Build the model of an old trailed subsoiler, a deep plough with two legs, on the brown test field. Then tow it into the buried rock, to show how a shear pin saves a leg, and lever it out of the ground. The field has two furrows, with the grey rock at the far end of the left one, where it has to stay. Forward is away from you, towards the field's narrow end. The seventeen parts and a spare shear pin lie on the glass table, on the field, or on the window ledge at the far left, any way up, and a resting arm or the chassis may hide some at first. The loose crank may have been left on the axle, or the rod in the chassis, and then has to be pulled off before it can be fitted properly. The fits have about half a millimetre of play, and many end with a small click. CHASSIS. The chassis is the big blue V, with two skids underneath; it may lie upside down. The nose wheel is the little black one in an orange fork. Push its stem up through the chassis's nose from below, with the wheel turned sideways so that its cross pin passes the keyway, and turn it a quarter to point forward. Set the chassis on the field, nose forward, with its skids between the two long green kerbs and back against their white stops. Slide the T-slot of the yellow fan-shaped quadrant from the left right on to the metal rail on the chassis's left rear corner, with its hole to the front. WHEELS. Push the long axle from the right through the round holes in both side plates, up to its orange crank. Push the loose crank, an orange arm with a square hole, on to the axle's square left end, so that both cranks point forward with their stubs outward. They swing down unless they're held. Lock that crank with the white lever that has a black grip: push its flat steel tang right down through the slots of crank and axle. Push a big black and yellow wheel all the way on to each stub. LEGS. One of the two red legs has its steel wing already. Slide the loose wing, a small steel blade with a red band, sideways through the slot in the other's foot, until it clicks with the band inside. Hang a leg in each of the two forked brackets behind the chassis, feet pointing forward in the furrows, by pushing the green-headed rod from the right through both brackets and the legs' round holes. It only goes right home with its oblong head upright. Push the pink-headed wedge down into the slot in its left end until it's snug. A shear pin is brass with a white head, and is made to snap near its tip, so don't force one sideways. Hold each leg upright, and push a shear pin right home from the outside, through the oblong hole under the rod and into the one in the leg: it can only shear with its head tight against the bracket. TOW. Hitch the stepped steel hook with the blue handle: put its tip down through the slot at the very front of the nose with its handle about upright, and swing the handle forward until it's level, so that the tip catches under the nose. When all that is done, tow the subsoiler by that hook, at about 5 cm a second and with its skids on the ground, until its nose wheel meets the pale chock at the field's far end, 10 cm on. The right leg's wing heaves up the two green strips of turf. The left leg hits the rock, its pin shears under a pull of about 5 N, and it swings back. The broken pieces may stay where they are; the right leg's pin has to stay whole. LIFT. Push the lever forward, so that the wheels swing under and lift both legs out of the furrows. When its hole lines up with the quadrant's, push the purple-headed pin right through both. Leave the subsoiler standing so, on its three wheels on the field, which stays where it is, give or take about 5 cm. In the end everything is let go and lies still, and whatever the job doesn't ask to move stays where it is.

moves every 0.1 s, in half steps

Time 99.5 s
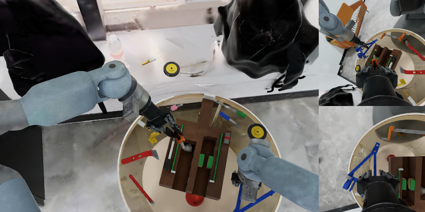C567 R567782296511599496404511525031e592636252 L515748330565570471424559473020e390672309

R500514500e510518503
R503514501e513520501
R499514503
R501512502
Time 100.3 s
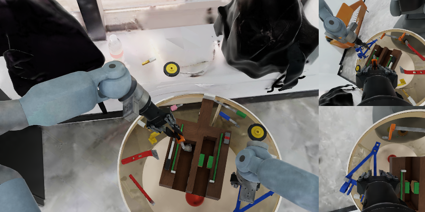C567 R567786296511599496404511526031e593640254 L515748330565570471424559473020e390672309

hold
hold
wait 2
R500500500498500501470
R500500500498500501470
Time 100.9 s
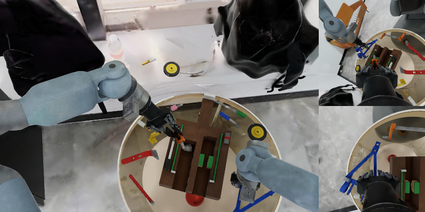C567 R568786296511599496404512526016e593640254 L515748330565570471424559473020e390672309

R498500501500500500481
R498500501500500500489
R498500501500500500489
R499500498501500502489
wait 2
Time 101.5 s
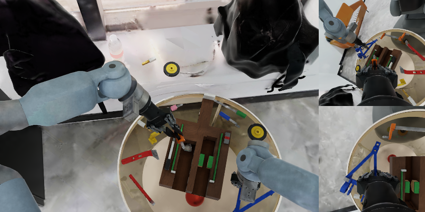C567 R568786296510599496404511526012e594639253 L515748330565570471424559473020e390672309

hold
hold
R496470501499502503490
R495440504497504503490
R500430511499504503490
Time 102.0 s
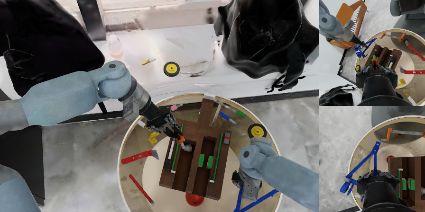C567 R567779296508599494404509527012e594636251 L515748330565570471424559473020e390672309

R494444517496512512490
R488458520491520521490
R492466529492524523490
R491470531492524523490
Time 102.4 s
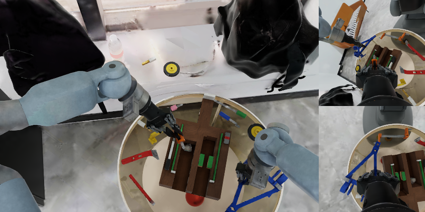C567 R564771299491599486409498540012e596635248 L515748330565570471424559473020e390672309

R491476527490524523490
R492478524489524521490e520528496 Le497514499
R494478524491524521490e526532494 Le497514499
R487478527490524523490
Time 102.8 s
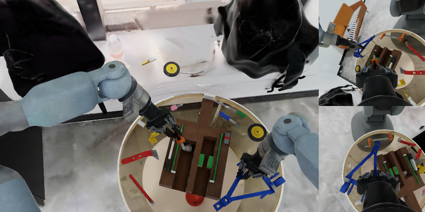C567 R561767302472594481418487556012e600641246 L515748329565570470424559473020e390674309

R489478526490522523490
R485478527491524525490e557590471
R482476526491524525490 L503492501503488492490
R482476526491524525490 L507484502504476483490
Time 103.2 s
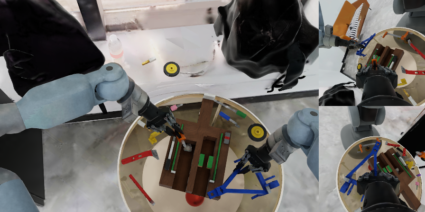C567 R558762306453586480432480571012e609655243 L515746331569568477428562469020e387674306

R488476524490524523490e518546491 L506482493503474480490
R490478523490524523490e517548489 L508482488503474480490
R486478525491524525490 L508480488503472480490
R486476525491524525490 L510480487503472480490
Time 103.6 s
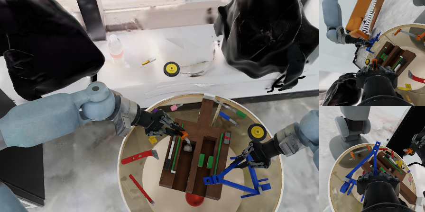C567 R554758310435574483450475583012e612663241 L517742332582557496447573457020e377677297

R490478523490524523490 L510480487503474480490
R490478523490524523490e513542489 L509482486503474480490
R489476521490522523490e513546484 L508484488503474481490
R487474522491524525490 L509484486503474481490
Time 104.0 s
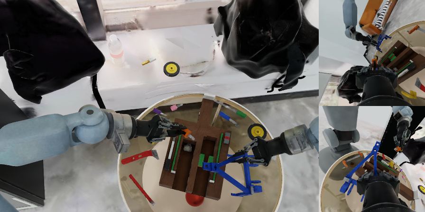C567 R552754314421560489469476592012e614671239 L518737333588544516469581450020e371679290

R485476523490524523490 L509482486503474480490e484516476
R486476520488524524490 L509486484501474480490
R486474520489522526490 L510484487501474480490
R488476520490522523490e511538479 L512482487503474480490
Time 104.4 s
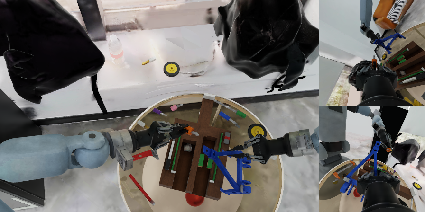C567 R549749318411545499490481598012e616676236 L519733334588529537493586449020e369682288

R487476522490524523490e513538473 L511484485503474480490
R485472521491524525490 L512486482503474480490
R481474518489522526490 L513486484501474480490
R484474519489522526490 L513488484501476480490
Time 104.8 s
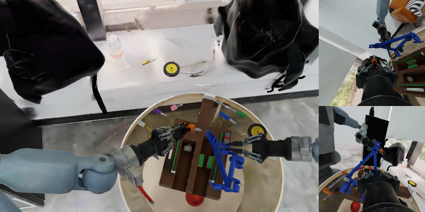C567 R546745322405529513510489599012e618681231 L520729334581515557517587453020e373687292

R488480513492516518490 L519488484500484485490
R492486507496510512490 L521494483499492492490
R492484507499508509490 L517488489500494496490
R494488507498506507490 L514490492500496496490
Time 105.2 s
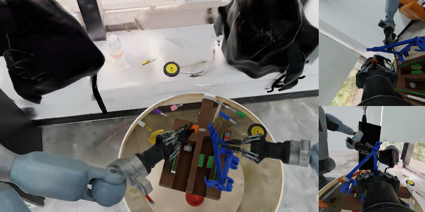C567 R545743324404522519518494598012e619683229 L523727332577510563525586455020e379692297

R495488504498504507490 L516490492500498496490
R496488506498504507490 L512492493500496496490
R496488506498506507490 L512490493500496496490
R496488506498506507490 L512492493
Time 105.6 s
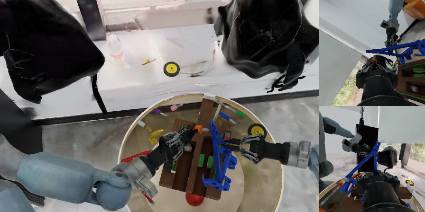C567 R544742324404519522522497597012e619684228 L525726332575508565529585456020e382695300

R497490503 L509494494
R497492503e498492505 L505496496
R499492503e498490505 L503496497
R499492503 L503496497
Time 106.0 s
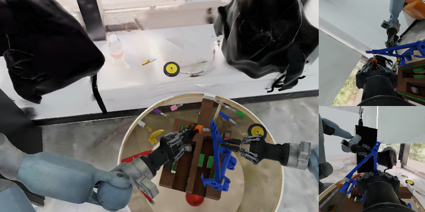C567 R545742324404518523523498597012e619683228 L525725332575508565529585456020e382695300

R497490503 L503498497
R497490503 L503498497
R497492503 L503498497
R499492503 L503498497
R499492503 L503498497
R499492503 L501498497
R499492503
R499492503
R499494503
R499496503
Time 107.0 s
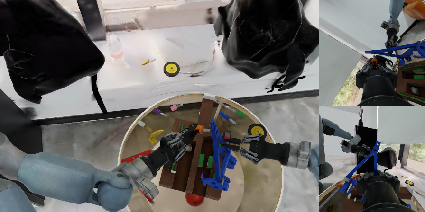C567 R544741325404517523523498597012e619683228 L526725331576508565529585456020e383695300

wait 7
L501502497499498498507
L500502496500500496500
L507500495
L509498501
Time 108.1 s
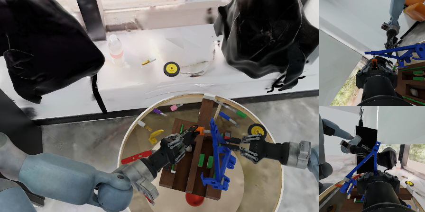C567 R544741325404517523523498597012e619683228 L526725330576506565531584456020e383696300

L511496500
L509496501
L507496502
L509496501e514494514
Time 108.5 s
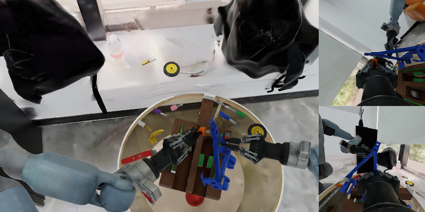C567 R544741325404517523523498597012e619683228 L528724330576506565531584456020e385697302

L509494501e517492515
L508494499
L508496499
L510496498
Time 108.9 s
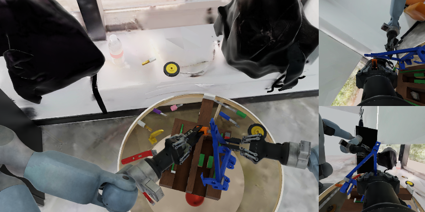C567 R544741325404517523523498597012e619683228 L529724330576506565531585456020e387696304

L510494498
L510494498
L510496498e517492515
L510496498e517488517
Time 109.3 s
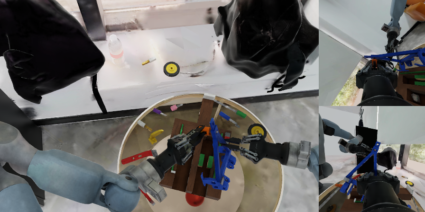C567 R544741325404517523523498597012e619683228 L531723329576506565531584456020e389696306

L508494499
L508496499
L506496498
L506498498
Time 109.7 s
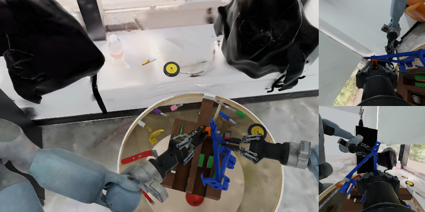C567 R544741325404517523523498597012e619683228 L532722329576506565531585456020e391695307

L506498500e513488512
L506496500e516484513
L504496499
hold
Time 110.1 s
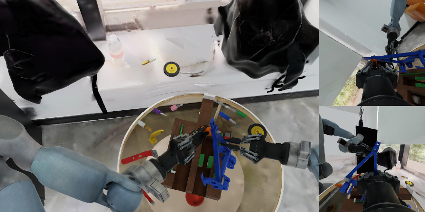C567 R544741325404517523523498597012e619683228 L533722329576506565531585456020e392693308

hold
L504498499
L504498499
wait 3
L502500499486506503490
L501502497472512506490
R496496500 L499496498471514507490
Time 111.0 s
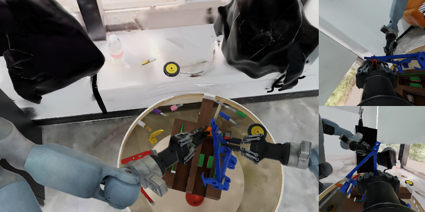C567 R545742325404518523523498597012e619683228 L533723329579517559525579444020e388689306

R496496500 L497494499471516507490
R496496501 L497494499471516507490
R498496501 L498494501471514507490
R499496503 L499496503471514507490
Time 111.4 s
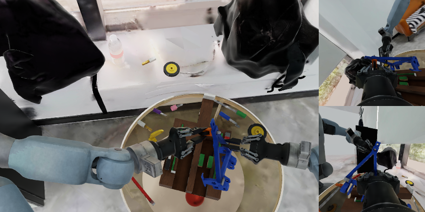C567 R544742325404518523523498597012e619683228 L533724328583534544513565425020e381681301

R499496503 L499496503471514507490
R499496503 L499496503471514507490
R499496503 L500496504471514507490
R499496503 L500496504471514507490
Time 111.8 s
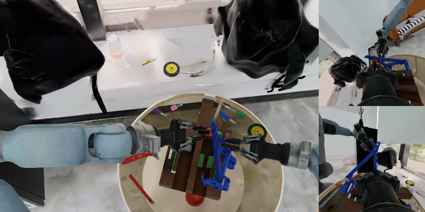C567 R544742324404518523523498597012e619683228 L533724328585547525500547411020e379677300

R499496503 L500496504471514507490
R499496503 L500496504471514507490
R499498503 L500496504471514507490
L500498504471514507490
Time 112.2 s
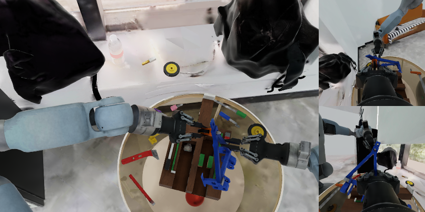C567 R544741324404517523523498597012e619683228 L533724327583555504488526404020e382675302

L500498504469514508490
L501498504469512508490
L501498504469512508490
L501498504469514508490
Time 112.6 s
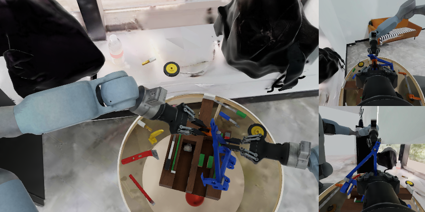C567 R544741325404517523523498597012e619683228 L533724327579559483477502403020e389673308

L501498504468514506490
L501498504468514506490
L499500503469514508490
L499500503469514508490e554486528
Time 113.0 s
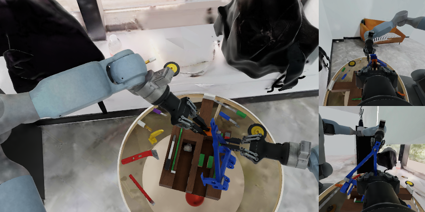C567 R544741325404517523523498597012e619683228 L533724326572557461466479408020e398672313

L501500502467512509490e558488529
L501500504481506505490
L502500506
hold
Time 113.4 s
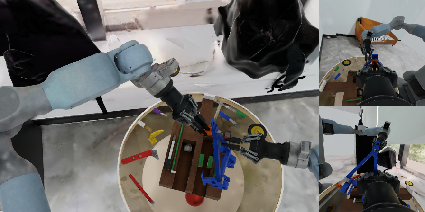C567 R544741325404517524524497597012e619683228 L533724326569554452463469413020e404671317

hold
hold
L500500500500500500514
L500500500500500500514
L498500501500500500511
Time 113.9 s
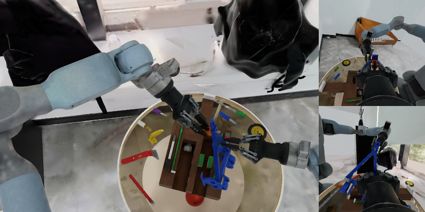C567 R544741325404517523523498597012e619683228 L534724326569554451463468413031e404671317

hold
hold
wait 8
L480484514503500501492
L460466529506500504492
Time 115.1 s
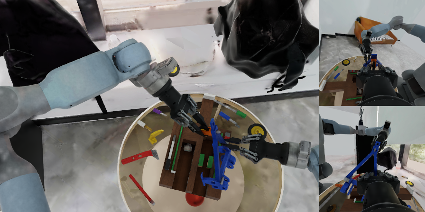C567 R544741325404517523523498597012e619683228 L530722327568555451462469413028e403670316

L466464533508498503495
L478488521517496506500
L480510514528496512500
L481514505531498514500e480460482
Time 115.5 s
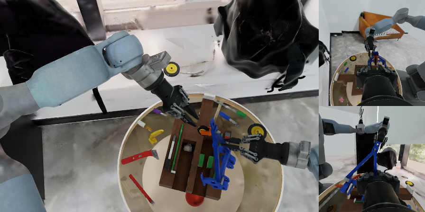C567 R544741325404517523523498597012e619683228 L525721333565566463467480408025e399665313

L486514503531498514500e483458483
L483520505532498515500
L484520502532498515500
L486520501531498514500
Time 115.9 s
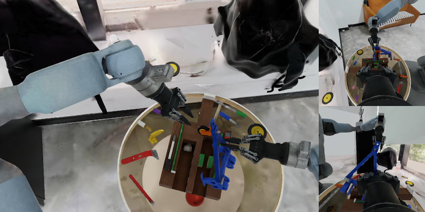C567 R544741325404517523523498597012e619683228 L521725336558579482471499404025e396658310

L485518500531498514500
L485520500531498514500e496456484
L487520499532500515500e502448484
L483520500533500517500
